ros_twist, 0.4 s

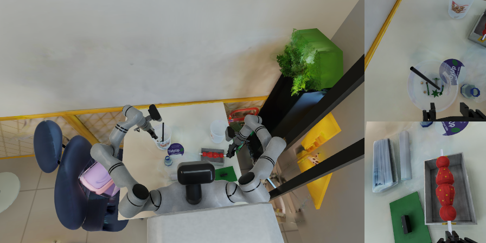R 294 -272 71, -25 35 -90, 93 -17 -32, 5. L 412 186 248, 17 -18 -97, -93 -37 -9, 51. Camera -148 41 1277, 52 -3 -85, -9 -100 -2

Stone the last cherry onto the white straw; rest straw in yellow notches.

right_twist: {linear: {x: 0.000, y: 0.001, z: -0.025}, angular: {x: 0.00, y: 0.00, z: 0.00}}
right_gripper: {position: 0.000}
left_twist: {linear: {x: 0.000, y: 0.000, z: 0.000}, angular: {x: 0.00, y: 0.00, z: 0.00}}
left_gripper: {position: 0.052}
